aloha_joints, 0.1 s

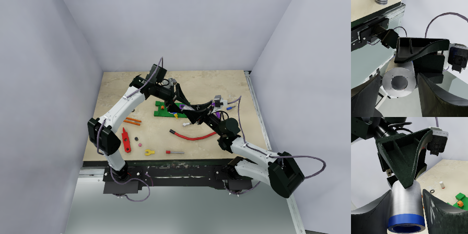R joints 37 59 22 58 -16 34, 239 -49 313, 56 75 35, 80 -39 -46, 44. L joints -34 100 100 -54 49 -60, 246 -36 310, -9 -84 -53, 21 -54 82, 55. Camera -163 8 966, 48 0 -88, -1 -100 -1
[-0.585, 1.737, 1.754, -0.943, 0.852, -1.041, 0.62, 0.651, 1.037, 0.388, 1.020, -0.272, 0.600, 0.50]

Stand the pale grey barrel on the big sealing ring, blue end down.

[-0.592, 1.719, 1.715, -0.879, 0.859, -1.044, 0.63, 0.651, 1.037, 0.388, 1.020, -0.272, 0.600, 0.36]
